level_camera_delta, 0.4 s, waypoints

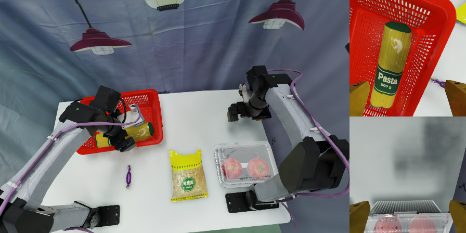R 275 678 300, 1 100 0, 100 0 5, 92. L -189 644 230, 23 96 15, 49 2 -87, 90. Camera 803, -1 91 42, 100 1 0

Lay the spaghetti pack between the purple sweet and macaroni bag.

R499500500500499500501 L512509536500529496501
